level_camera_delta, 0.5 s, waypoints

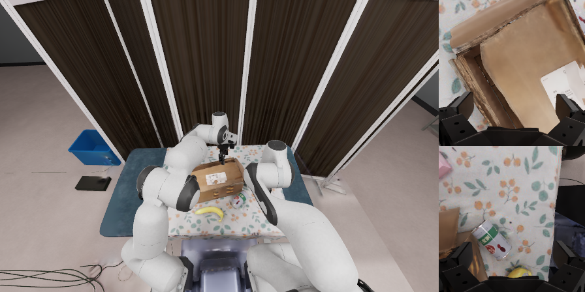R 213 827 432, 0 100 -1, 4 -1 -100, 85. L 21 899 670, 9 98 -17, -27 -14 -95, 85. Camera 1141, -1 76 66, 100 2 0

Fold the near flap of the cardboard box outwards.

L366512451466457512500
